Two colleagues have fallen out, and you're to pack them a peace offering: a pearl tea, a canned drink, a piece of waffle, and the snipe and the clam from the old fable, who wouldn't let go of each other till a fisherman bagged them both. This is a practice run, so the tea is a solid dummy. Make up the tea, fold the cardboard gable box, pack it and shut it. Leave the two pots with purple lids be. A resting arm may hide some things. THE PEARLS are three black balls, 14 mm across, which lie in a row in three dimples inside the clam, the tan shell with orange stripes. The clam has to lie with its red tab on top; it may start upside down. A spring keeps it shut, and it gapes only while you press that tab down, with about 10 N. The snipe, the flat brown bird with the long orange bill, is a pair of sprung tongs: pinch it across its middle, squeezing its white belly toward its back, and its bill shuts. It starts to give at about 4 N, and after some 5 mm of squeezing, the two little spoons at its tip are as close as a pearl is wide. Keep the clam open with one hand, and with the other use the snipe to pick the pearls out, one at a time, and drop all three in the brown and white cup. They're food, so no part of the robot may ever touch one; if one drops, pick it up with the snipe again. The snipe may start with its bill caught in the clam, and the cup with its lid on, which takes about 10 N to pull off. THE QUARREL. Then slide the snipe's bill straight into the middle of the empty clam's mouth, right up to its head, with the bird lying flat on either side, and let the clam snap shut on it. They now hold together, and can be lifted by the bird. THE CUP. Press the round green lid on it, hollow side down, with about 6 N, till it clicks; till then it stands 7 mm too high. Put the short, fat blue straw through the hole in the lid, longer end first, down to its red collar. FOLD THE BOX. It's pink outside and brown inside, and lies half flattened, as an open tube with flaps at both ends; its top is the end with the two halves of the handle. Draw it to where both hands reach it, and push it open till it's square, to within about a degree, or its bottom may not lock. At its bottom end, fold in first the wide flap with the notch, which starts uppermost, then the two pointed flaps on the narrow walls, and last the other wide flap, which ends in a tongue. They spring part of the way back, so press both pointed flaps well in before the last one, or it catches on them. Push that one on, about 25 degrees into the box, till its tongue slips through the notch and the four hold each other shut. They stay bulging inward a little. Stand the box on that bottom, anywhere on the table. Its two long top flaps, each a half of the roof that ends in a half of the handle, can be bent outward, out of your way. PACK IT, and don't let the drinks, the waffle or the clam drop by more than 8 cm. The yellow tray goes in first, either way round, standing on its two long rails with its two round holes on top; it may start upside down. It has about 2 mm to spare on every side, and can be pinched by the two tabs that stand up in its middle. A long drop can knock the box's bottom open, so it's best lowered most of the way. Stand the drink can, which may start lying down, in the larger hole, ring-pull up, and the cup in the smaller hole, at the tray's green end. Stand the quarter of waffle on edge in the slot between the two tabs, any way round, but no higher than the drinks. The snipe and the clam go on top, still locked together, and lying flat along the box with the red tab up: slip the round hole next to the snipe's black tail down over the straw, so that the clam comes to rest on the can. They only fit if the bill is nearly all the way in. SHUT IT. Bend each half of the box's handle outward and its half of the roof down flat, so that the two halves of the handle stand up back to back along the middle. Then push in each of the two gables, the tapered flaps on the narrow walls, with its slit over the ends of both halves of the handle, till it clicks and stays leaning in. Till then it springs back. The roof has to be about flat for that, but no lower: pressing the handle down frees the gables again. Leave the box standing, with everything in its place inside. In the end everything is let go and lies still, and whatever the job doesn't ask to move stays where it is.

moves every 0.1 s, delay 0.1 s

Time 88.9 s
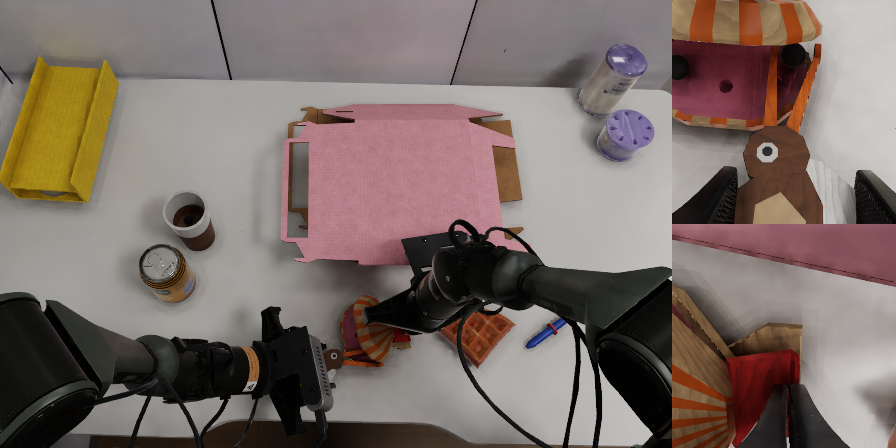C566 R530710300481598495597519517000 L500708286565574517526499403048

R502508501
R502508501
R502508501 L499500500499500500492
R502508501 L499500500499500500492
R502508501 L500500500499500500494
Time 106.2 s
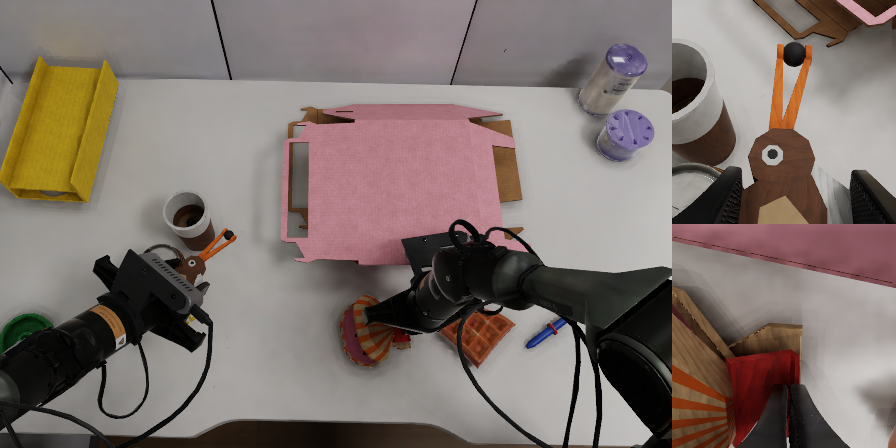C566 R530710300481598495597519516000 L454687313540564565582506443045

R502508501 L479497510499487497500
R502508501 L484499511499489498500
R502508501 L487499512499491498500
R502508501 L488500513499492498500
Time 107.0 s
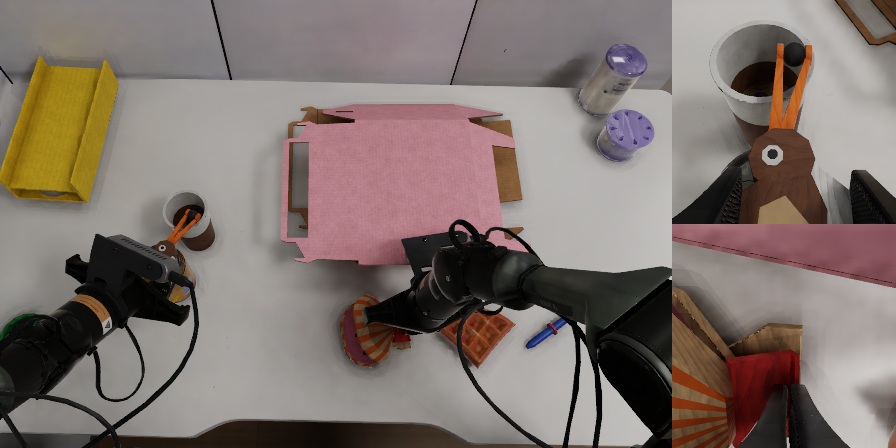C566 R530710300481598495597519516000 L445688318529565570592502460045

R502508501 L493499509500496499500
R502508501 L495499506500497499500
R502508501 L497499505
R502508501 L498498505
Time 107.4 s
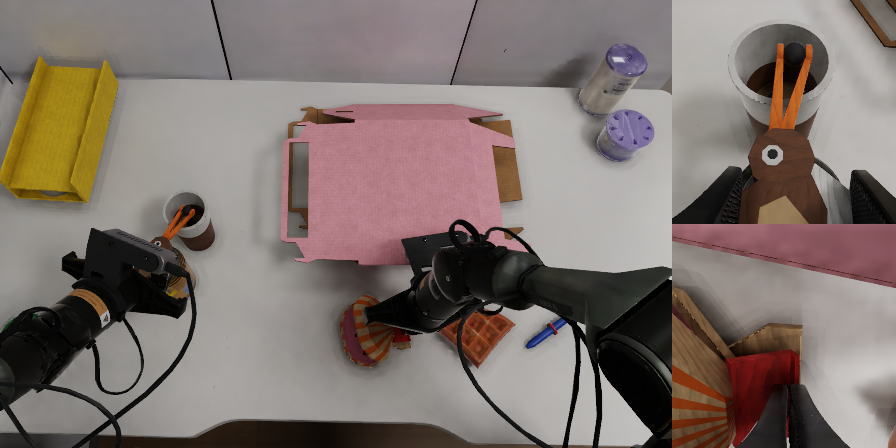C566 R530710300481598495597519516000 L444688320527566570593501463045

R502508501 L498497504
R502508501 L498497504
R502508501 L498497504
R502508501 L499496504
R502508501 L499496504
R502508501 L499497504
R502508501 L499497504
R502508501 L499496504
R502508501 L499496504
R502508501 L498497504
R502508501 L498497504
R502508501 L499496504
R502508501 L498502505501498500500
R502508501 L497507506502497500500
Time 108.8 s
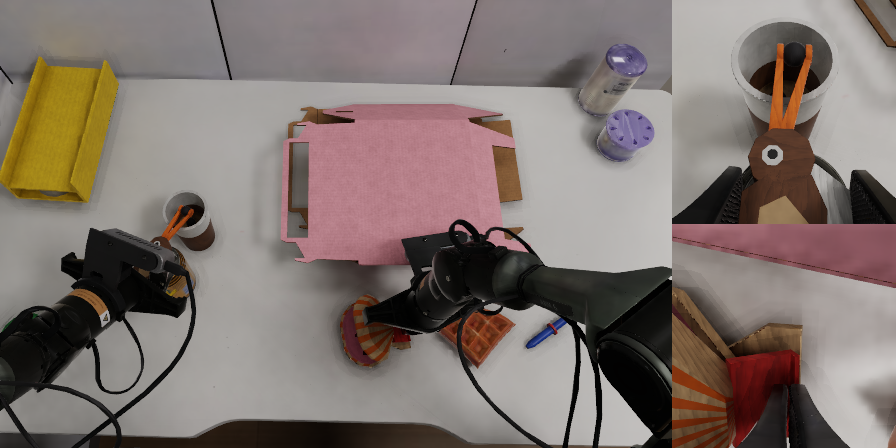C566 R530710300481598495597519516000 L443689320527567570593500464045

R502508501 L497506506502497500500
R502508501 L499503503
R502508501 L500503499
R502508501 L501503498
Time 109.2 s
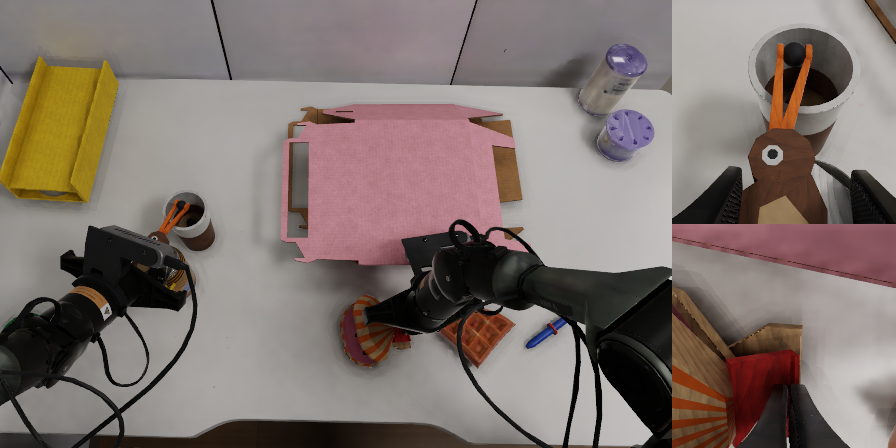C566 R530710300481598495597519516000 L442690322524565572595501467045

R502508501 L501503498499500500514
R502508501 L501503498
R502508501 L501503497499501500496
R502508501 L501503498499501500490
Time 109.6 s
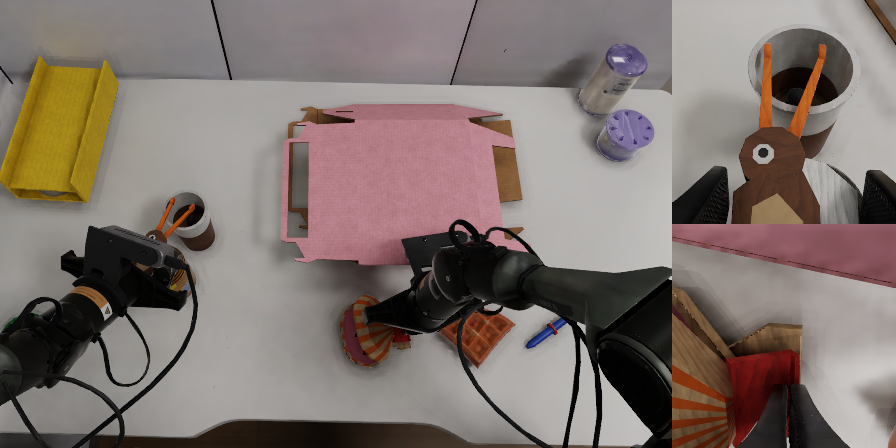C566 R530710300481598495597519516000 L442690322524565572595501468057

R502508501 L501503498499501500494
R502508501 L501503498
R502508501 L501503498
R502508501 L501502498
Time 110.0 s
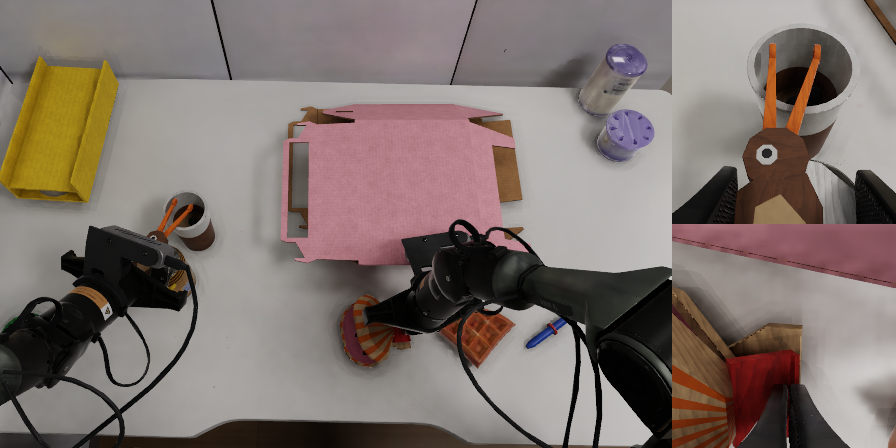C566 R530710300481598495597519516000 L442690322524565572595501467049

R502508501 L501503498
R502508501 L501503498
R502508501 L501503498
R502508501 L501502498
R502508501 L506491495499504501500
R502508501 L511480492499507501500
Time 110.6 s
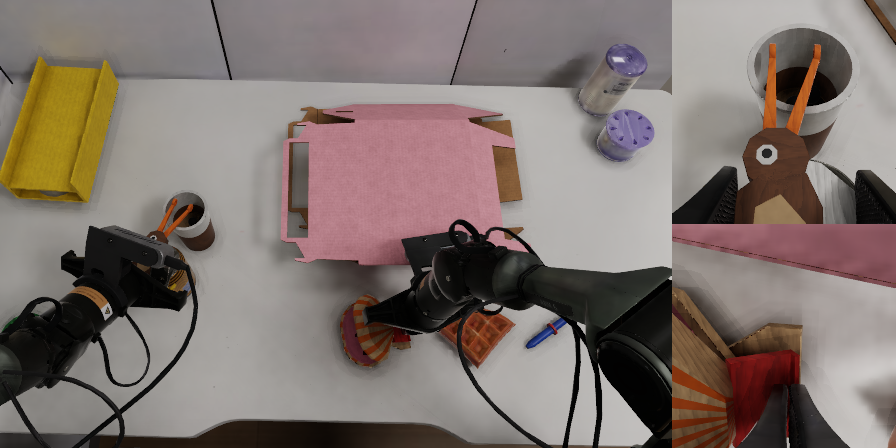C566 R530710300481598495597519516000 L443690322524565572594501467049

R502508501 L521485487500513503500
R502508501 L529492485502518504500
R502508501 L533501482502522504500
R502508501 L533504478502523504500
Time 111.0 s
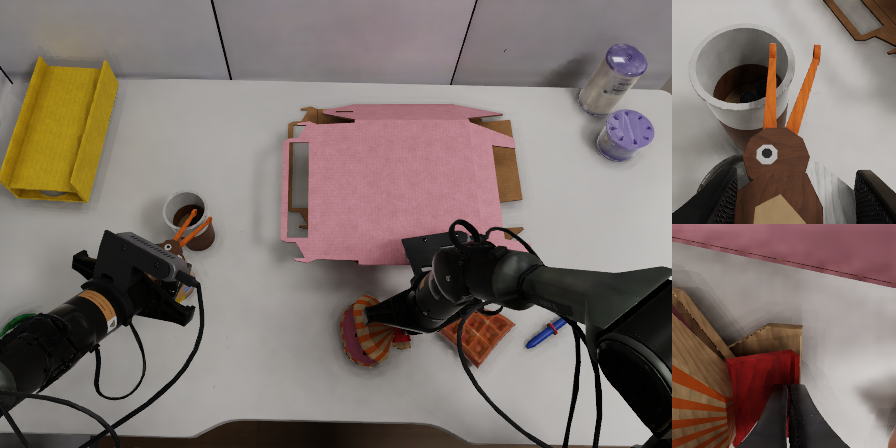C566 R530710300481598495597519516000 L449687317532567566589503454049

R502508501 L535506475502525503500
R502508501 L536509474501525503500
R502508501 L535512475499525502500
R502508501 L534514475498525502500
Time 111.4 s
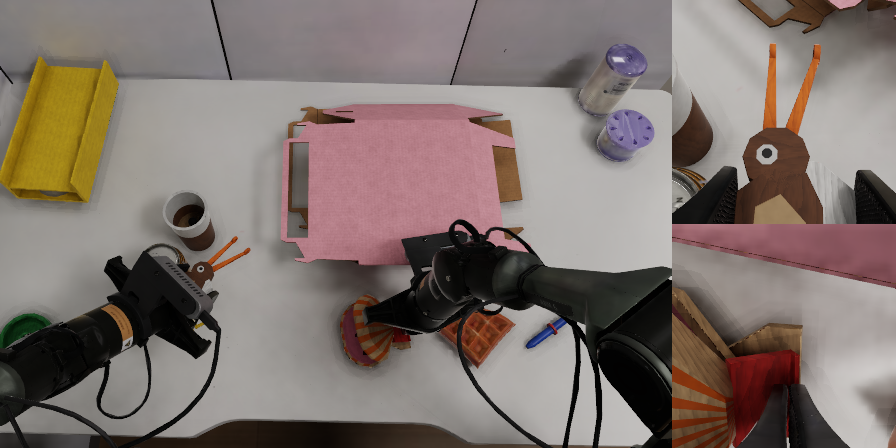C566 R530710300481598495597519516000 L459690310546569557573507432049

R502508501 L534516476497525502500
R502508501 L534517477497525502500
R502508501 L533517479497525501500
R502508501 L532517481497525500500
